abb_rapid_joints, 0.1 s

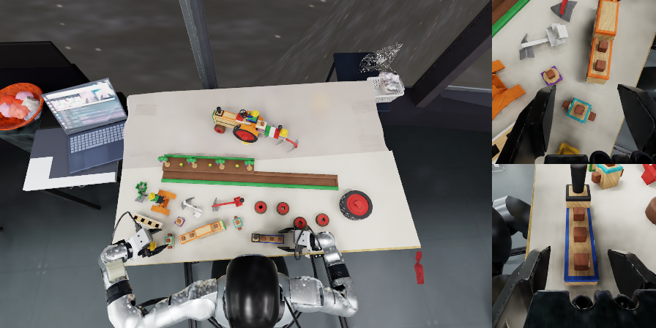R joints 9 -47 5 -8 22 -11 73, 160 -113 32, 9 91 -41, 99 -10 0, 54. L joints 47 80 44 12 -49 -9 -87, 168 312 129, 36 -65 -67, -88 -48 0, 54. Camera 77 4 1031, 37 1 -93, -3 -100 -2
T_ROB_R: MoveAbsJ [8.9,-46.9,5.0,-7.6,21.5,-11.2,73.0], vmax, fine, tool0;
T_ROB_R: g_MoveTo 53.9;
T_ROB_L: MoveAbsJ [46.8,79.6,44.1,12.0,-48.9,-9.0,-86.5], vmax, fine, tool0;
T_ROB_L: g_MoveTo 54.4;

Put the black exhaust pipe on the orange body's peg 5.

T_ROB_R: MoveAbsJ [7.4,-45.0,8.1,-8.9,18.5,-9.5,70.5], vmax, fine, tool0;
T_ROB_R: g_MoveTo 53.2;
T_ROB_L: g_MoveTo 53.6;
